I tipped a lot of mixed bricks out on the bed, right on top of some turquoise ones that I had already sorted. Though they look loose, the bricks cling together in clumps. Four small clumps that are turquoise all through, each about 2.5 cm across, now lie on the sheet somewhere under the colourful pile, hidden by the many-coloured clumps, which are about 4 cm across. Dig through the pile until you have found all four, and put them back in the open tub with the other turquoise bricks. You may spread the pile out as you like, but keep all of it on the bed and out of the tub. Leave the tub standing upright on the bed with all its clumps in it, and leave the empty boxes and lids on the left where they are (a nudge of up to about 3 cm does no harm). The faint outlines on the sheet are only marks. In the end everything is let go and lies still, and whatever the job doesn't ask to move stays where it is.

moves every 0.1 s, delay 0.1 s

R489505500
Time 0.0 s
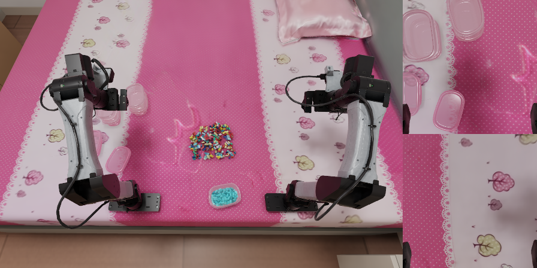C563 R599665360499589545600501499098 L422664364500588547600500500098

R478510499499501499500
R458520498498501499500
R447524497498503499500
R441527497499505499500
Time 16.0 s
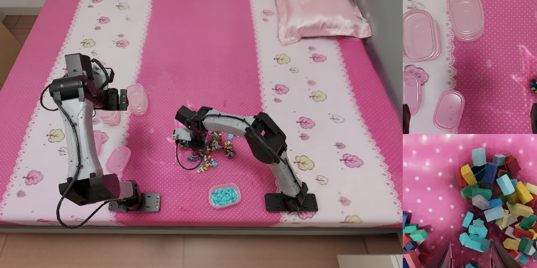C563 R491736356485599500505501600033 L422664364500588547600500500098

R495507503
R495509503
R497509502
R498508502
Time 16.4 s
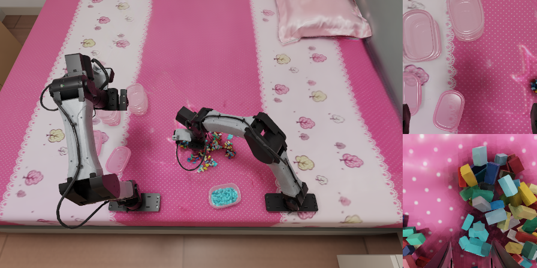C563 R491737357484599500505500600032 L422664364500588547600500500098

R498507501
R498507501
R499507501
R499507501
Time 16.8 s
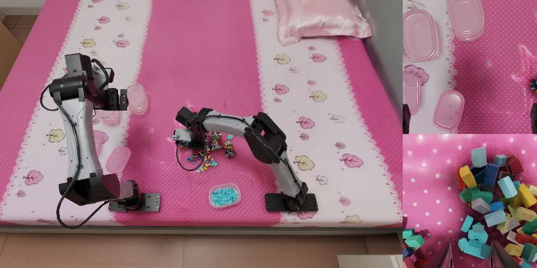C563 R491737357483599501505500600032 L422664364500588547600500500098

R499507501
R500506500
R500507500
R501506499
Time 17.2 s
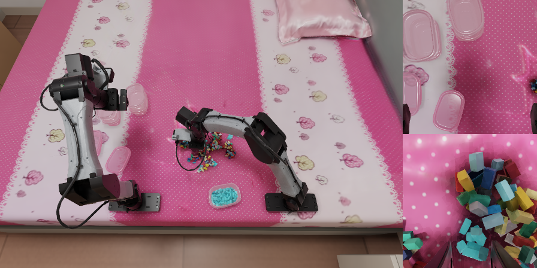C563 R490737357482598501505500600032 L422664364500588547600500500098

R501506499
R501504499
hold
hold
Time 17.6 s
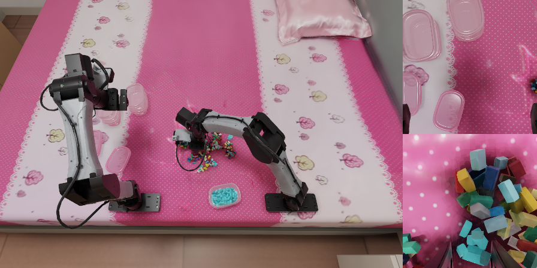C563 R490739357483599501505500600032 L422664364500588547600500500098

hold
R500500500499500499468
R500500500500500499468
R501501500500500499484
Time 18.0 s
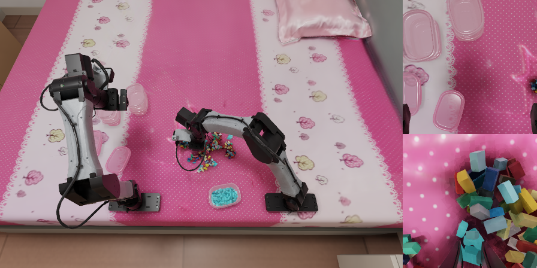C563 R490738357483599501505500600017 L422664364500588547600500500098

R501501500500500499485
R501501500500500499485
hold
R501488500500501500490
R500475500500502500490
R502455496500504501490
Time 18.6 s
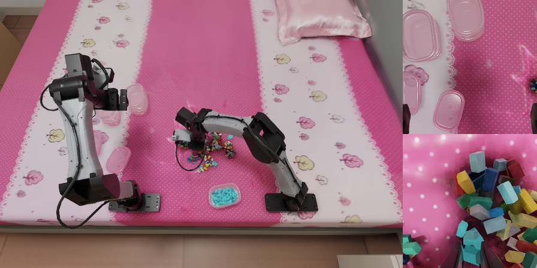C563 R490738357484599500505501600016 L422664364500588547600500500098

R503436494501506503490
R516437476502508505490
R527440461503510506490
R538455445503511506490
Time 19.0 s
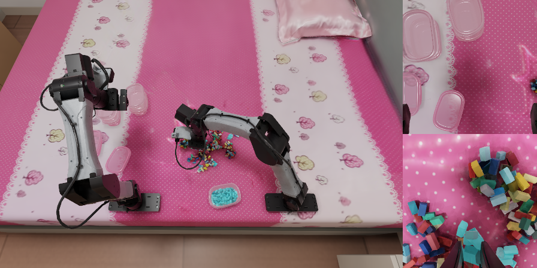C563 R493727352484599499510502599016 L422664364500588547600500500098

R540471441503512506490
R540482442504514506490
R538484445505515507490
R535482447505516509490
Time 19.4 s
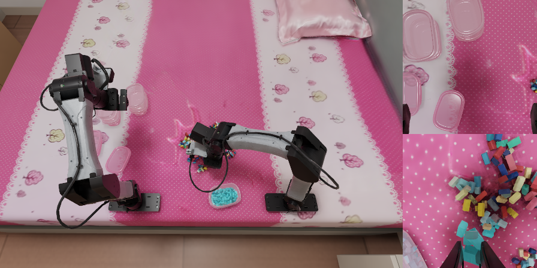C563 R509721329485599499517503598016 L422664364500588547600500500098

R534482448505517509490
R532488453505517509490
R529495459504517508490
R520509476504514506490
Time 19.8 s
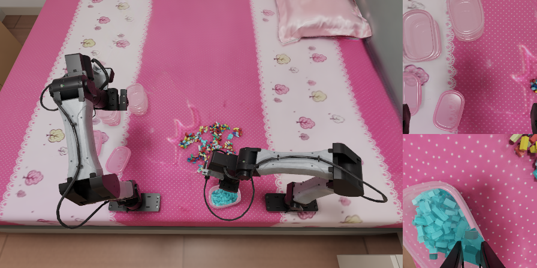C563 R522718308481598504526501597016 L422664364500588547600500500098

R510518490503512505490
R500518502503510505490
R494513506503507507490
R490508507503504507490
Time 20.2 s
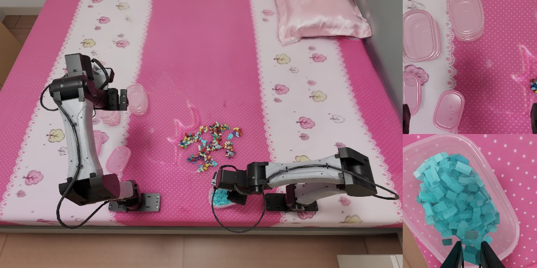C563 R529725302483598506534501594016 L422664364500588547600500500098

R491507506503503507490
R492503506503502506490
R493499506503502506490
R493496506503502505490
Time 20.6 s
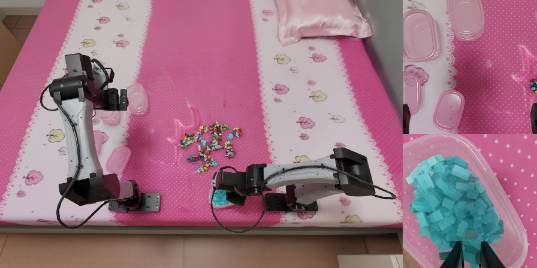C563 R528728302481598506535501594016 L422664364500588547600500500098

R494496506503502505490
R496496506503502504490
R496496505503502504490
R497496505503501503490
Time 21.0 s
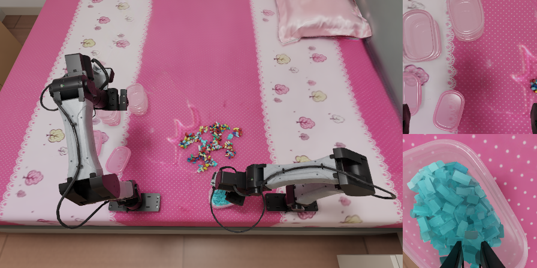C563 R527728302480598507536501593016 L422664364500588547600500500098

R498496503502501503490
R498496502
R499498501
hold
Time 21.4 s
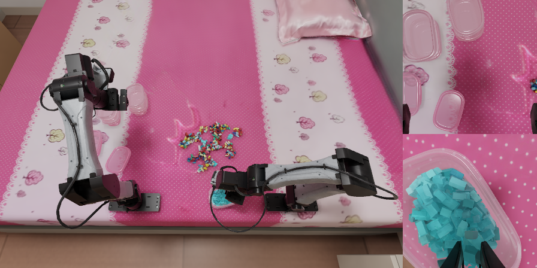C563 R526727303477597509537500593016 L422664364500588547600500500098

hold
hold
R501500500500500500525
R501500500500500500525
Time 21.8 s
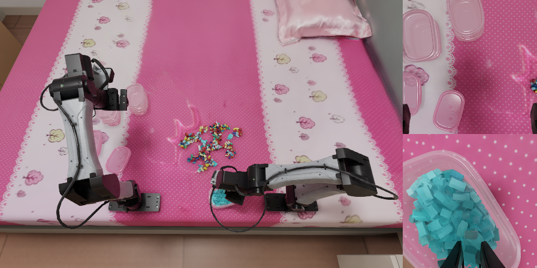C563 R526727303477597509537500593018 L422664364500588547600500500098

R500500500500500500520
hold
hold
hold
